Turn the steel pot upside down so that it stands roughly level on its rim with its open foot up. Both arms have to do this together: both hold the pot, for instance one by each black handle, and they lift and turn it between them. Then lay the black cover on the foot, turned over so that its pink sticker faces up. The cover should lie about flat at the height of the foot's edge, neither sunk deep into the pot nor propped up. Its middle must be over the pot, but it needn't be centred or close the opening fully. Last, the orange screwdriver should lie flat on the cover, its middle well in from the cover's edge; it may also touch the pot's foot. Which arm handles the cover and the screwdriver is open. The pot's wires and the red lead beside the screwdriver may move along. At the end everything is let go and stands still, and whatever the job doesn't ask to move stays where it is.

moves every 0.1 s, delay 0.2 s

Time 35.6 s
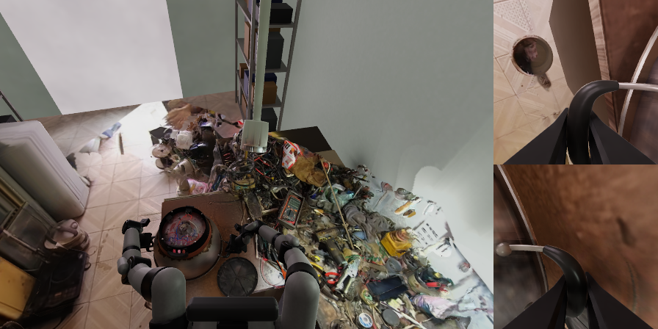C545 R486796390437577490577563494017e548702345 L389797399528595515596473495018e417705332

R494502499
R494502499 L503501500
R494501499
R494501499
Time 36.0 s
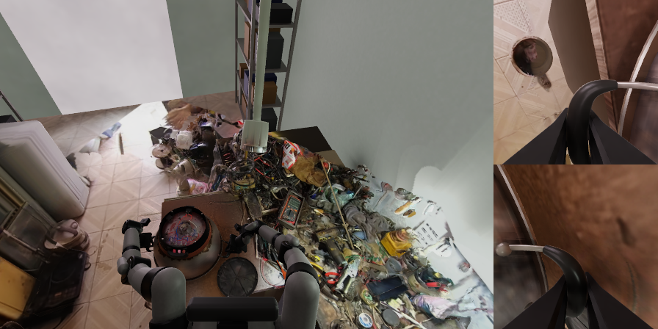C545 R486796390437577490578563494017e548702345 L389797399528595515596472493019e417704332

R495502499
R495502499
R495502499500501501514 L500500499500500500514
R495502499500501501513 L499500499500500500512
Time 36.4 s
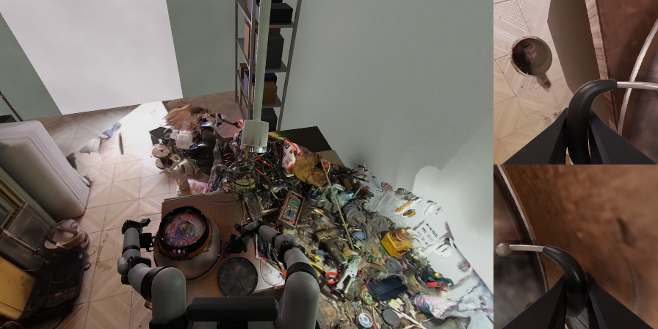C545 R486796390437577490578563494017e548702346 L389797398529595515596472493019e417704332

R495502499500501501511 L501500501500499500510
R500500500 L500500500500500500500
R500500500 L500500500
L499505495
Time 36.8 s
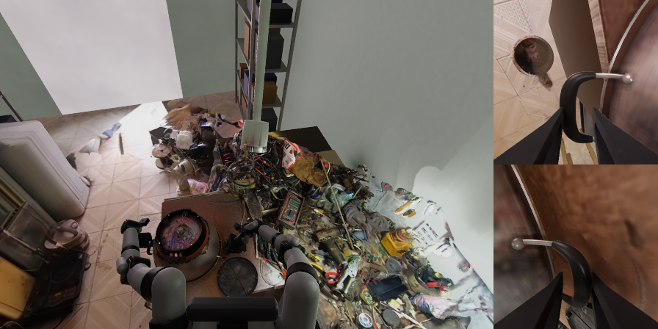C545 R485795391436576491577564494028e548702346 L388796399528595515596473492030e417704332

R499501497 L498506495
R499501497 L497507494
R499501497 L499506495
R499501497 L498507493
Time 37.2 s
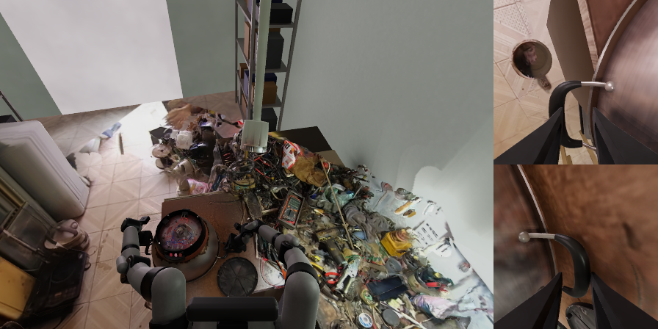C545 R485795392436576492577564494029e548702346 L389794401530594516595472491030e417703332

R500501498 L496508492
R500501498 L497506495
L498504495
L499503498
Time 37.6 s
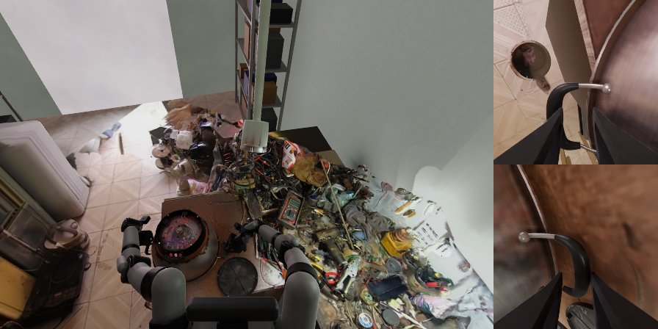C545 R485795392436576492577564493029e548702346 L389795400530594516595471491030e417703332

L499501499
L499500498
hold
hold
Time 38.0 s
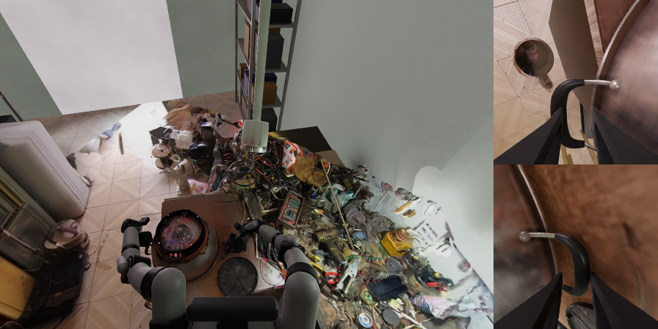C545 R485795392436576492577564493030e548702346 L388796400528595515596473492030e417703332

hold
hold
R505493501 L498494498
R511486501 L495487497
R519479503501500501500 L490480497
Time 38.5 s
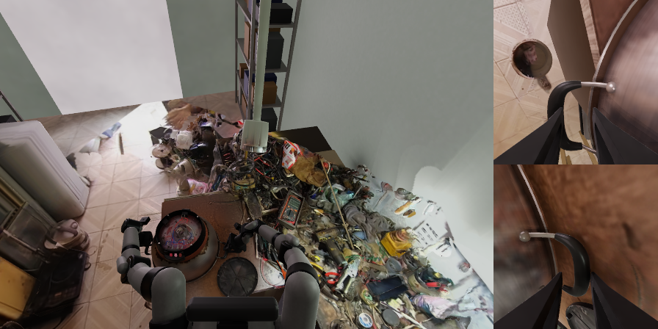C545 R485795391436576492577564493030e549701346 L389795400529594516596472491030e416703332

R528481502502501500500 L485477497
R535491494504506503500 L479473496
R535498487506509507500 L477471496
R528502484504507507500 L481475499
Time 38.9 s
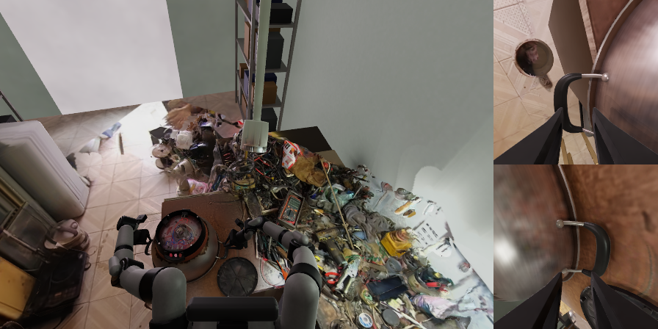C545 R487784392430572494572569495030e558697344 L386789399529594515596472491030e412701328

R526502484503507506500 L478474502
R522498482504509508500 L475474500
R519499480503508508500e535505472 L476476501
R526504475504510509515e537507466 L489483507
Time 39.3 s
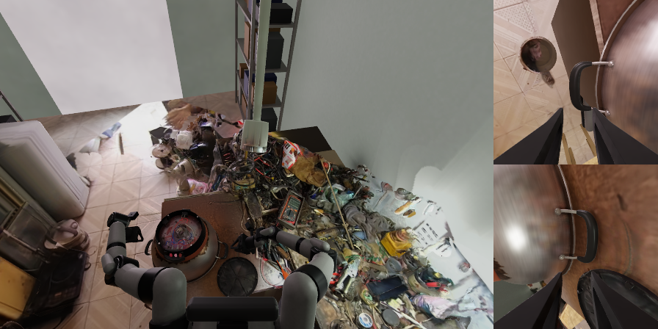C545 R494779386420560508560580495030e577696335 L375779395528595513596472493030e410695329

R526503471506512511515 L504494508
R528503465505512511508 L508500506e499503498
R527505462505512510500 L503499503
R519506474503508506500
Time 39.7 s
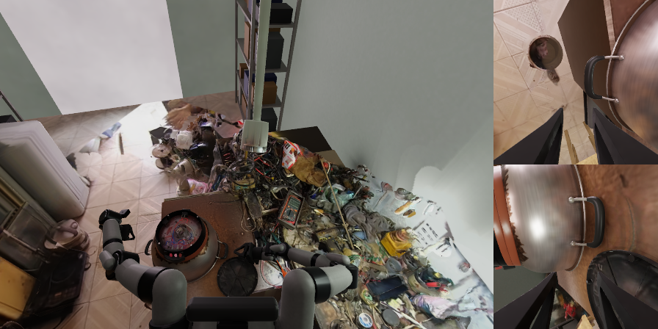C545 R501777376414544525544590494043e589696323 L372774397528595515596473492030e411692331

R518506474502508505500e515502474
R518501471504510508500e516502470 L501498501
R518504470502509506500
R521509469501509505500
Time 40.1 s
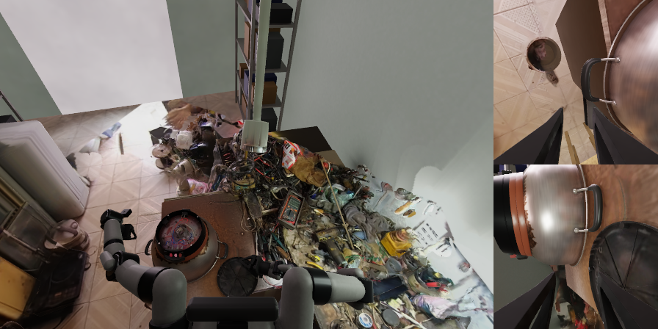C545 R505776368413532537532595495043e595696314 L372775397529595515596472491030e411693330

R519503467504511507500
R516504467502509506500
R516509463500509505500
R517506467503511506500
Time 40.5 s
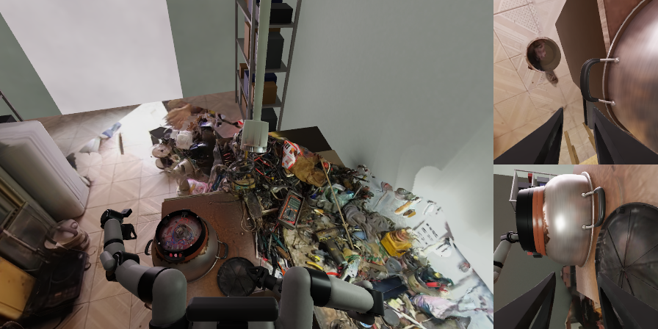C545 R512776357416520551521598497043e599696304 L373775398529595515596472491030e411693330

R516508466501509505500
R515513462499509505500
R515512466501511505500
R514514467501510504500e500515478
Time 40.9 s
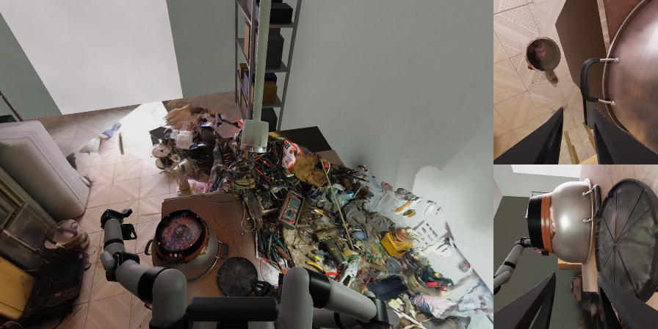C545 R517777346423509563511599498043e601698298 L373775398529595515596472491030e411693330

R510513473499506502500e500510482
R509513481499506501500
R508512488501506501500
R507514488500505500500
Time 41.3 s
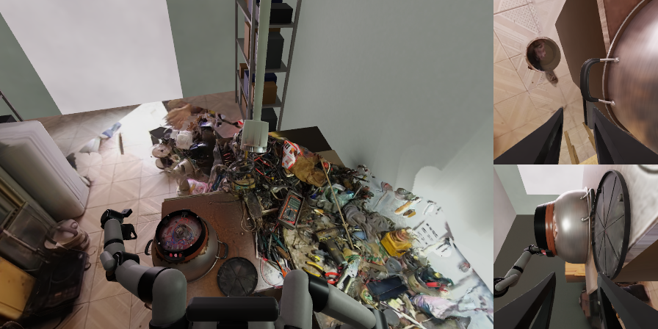C545 R520781335432503573503600499043e600704291 L373775398529595515596472491030e411693330

R502512487499504501500
R503508492500504501500
R504508493501503500500
R504508493501502500500
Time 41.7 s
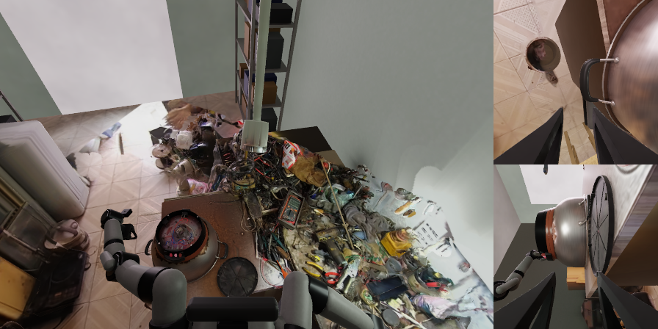C545 R522785331437502578501600499043e599708288 L373775398529595515596472491030e411693330

R503508493500502500500
R503508493500503500500
R503506494
R502504495
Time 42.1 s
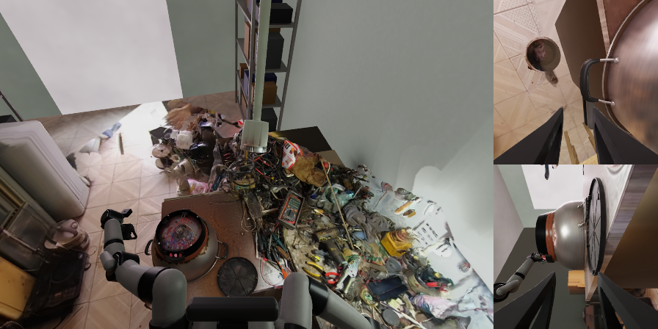C545 R523787330439500579500600500043e598710287 L373775398529595515596472491030e411693330

R502503497
R503503498
R503502498
R503502498
R502502498
R502502498
R502501499
hold
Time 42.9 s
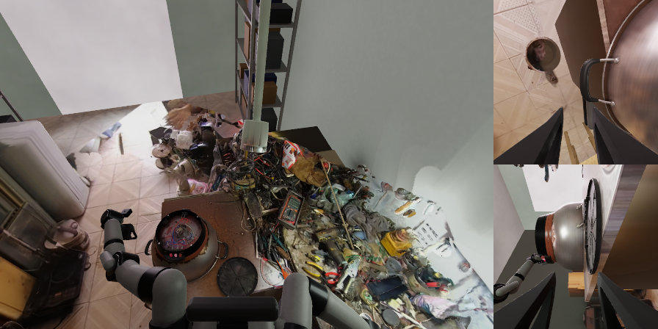C545 R523788329440500580499600499043e596713285 L373775398529595515596472491030e411693330

hold
R489509501500508500500
R479518501500515500500
R468519503499517503500
R468515509499516503500
R478509518500510501500e477525484
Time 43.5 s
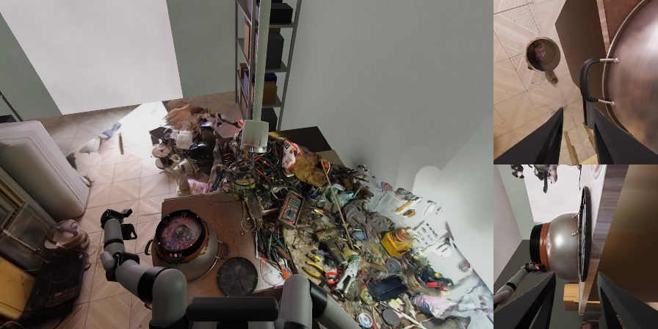C545 R519793330452500588501600501043e592719282 L373775398529595515596472491030e411693330

R483504522499503501500e486514491
R488502517
R490500516
R492499511500500501460
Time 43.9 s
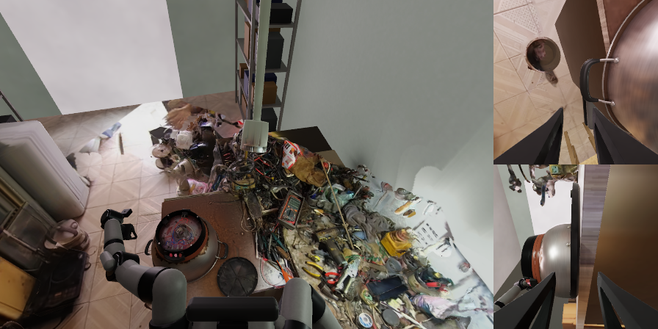C545 R512797336462500593501600501043e584729277 L373775398529595515596472491030e411693330

R496498506501500500460
R498501501499499500471
R498501500499499500491
R498501499499499500491
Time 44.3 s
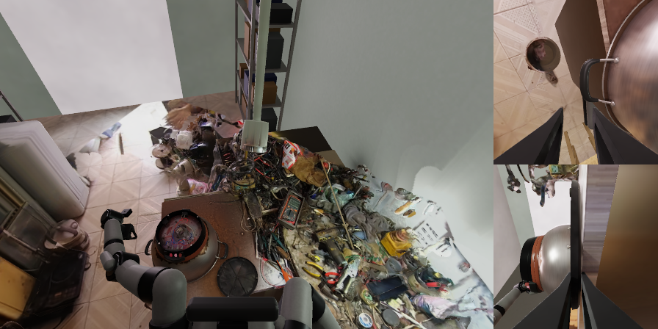C545 R510796340463499593500600501009e582730278 L373775398529595515596472491030e411693330

R498501499499499500491
R500494499
R501486499499498500491
R506471500500491500491
R511463501501486500491
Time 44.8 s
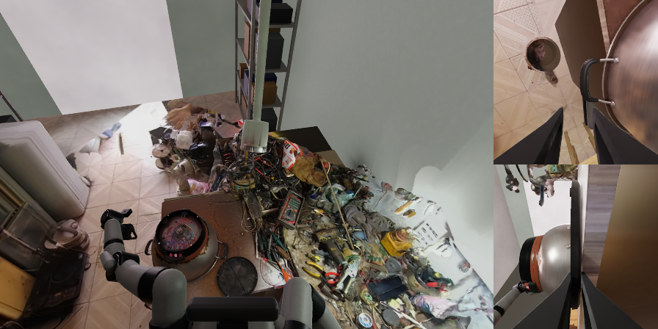C545 R510795340462500593500600500009e584728279 L373775398529595515596472491030e411693330

R512475504502491499491e523474508
R506492502501497499491e508491499
R497500495
R497498497
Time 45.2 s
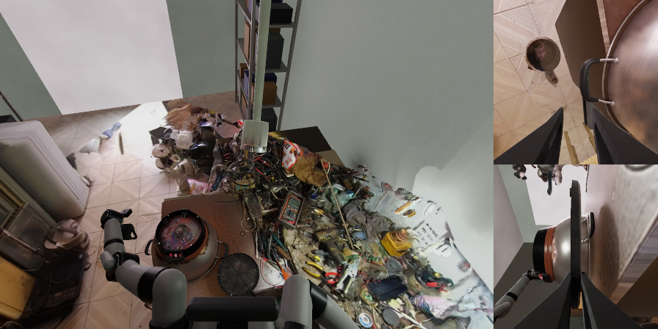C545 R514785341451500587502600501009e593719283 L373775398529595515596472491030e411693330

R498497500
R498497500
R498498500
R499498500
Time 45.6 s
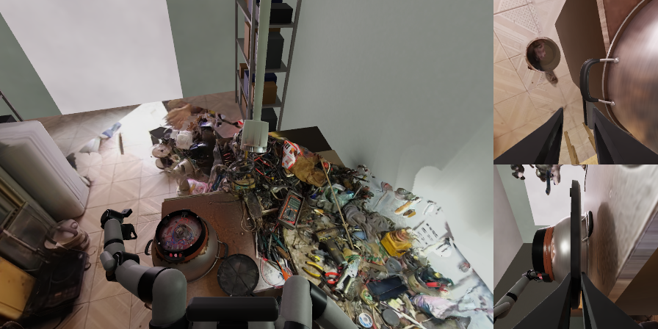C545 R513785341451500587501600500009e593719282 L373775398529595515596472491030e411693330

hold
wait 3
R502493506507499495491
R503485513513498490491
R506481517516499488491
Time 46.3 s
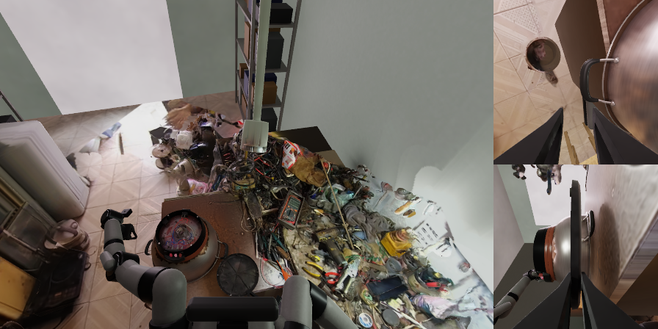C545 R513784341450499587501600502009e593719282 L373775398529595515596472491030e411693330

R506481517516499488491
R504481515516499489491
R503479515516500489491
R502477516516500490491
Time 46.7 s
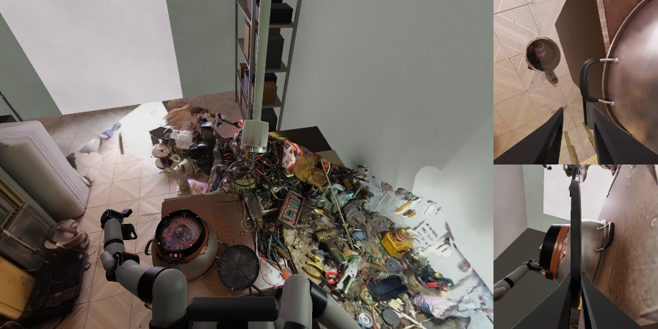C545 R514775346447487584516596525010e593718285 L373775398529595515596472491030e411693330

R501477515516499490491
R501478516517500489491
R500478517517500490491e499501505
R499478517517500490491e499502505
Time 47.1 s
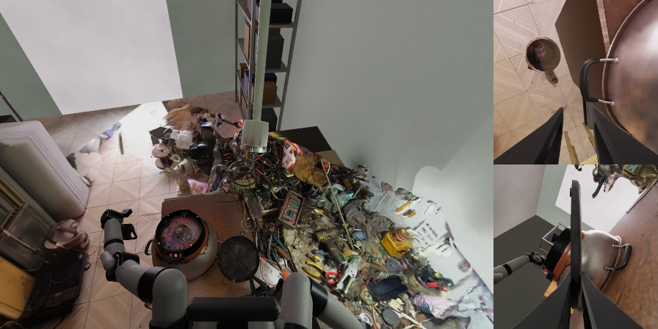C545 R515766352443476579529584546010e594717288 L373775398529595515596472491030e411693330

R500478519517501490491
R497477519517500490491
R498477522518500490491
R497476523518501490491
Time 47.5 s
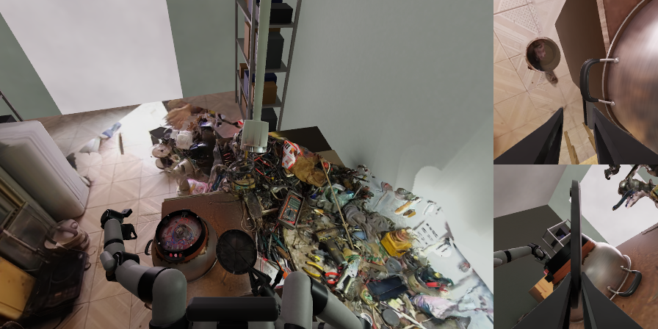C545 R513757357438467571538566564010e593717291 L373775398529595515596472491030e411693330

R496477522518501490491
R495477521518500491491
R496478522518501491491
R494478521518501491491e496504509
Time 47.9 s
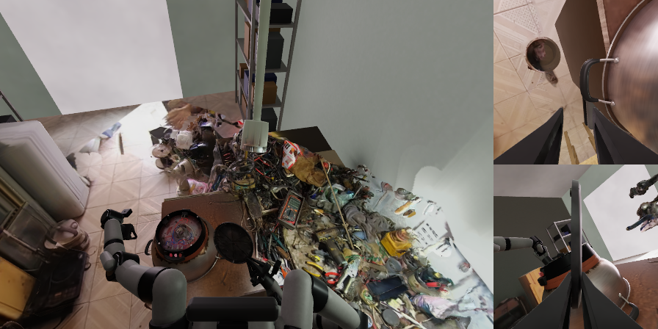C545 R510747364430460559546539580010e592717297 L373775398529595515596472491030e411693330

R493478519518501491491e496504508
R491481517517501491491
R489482515517501492491
R490483519518502491491
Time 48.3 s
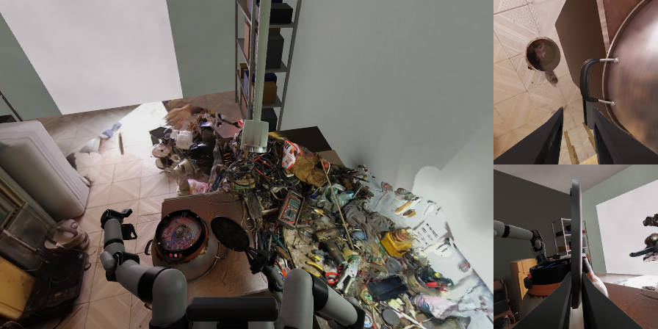C545 R507740370425456550549514586010e591717301 L373775398529595515596472491030e411693330

R489483518518501491491
R487485515517501491491
R486485515517501491491
R485487515517502491491
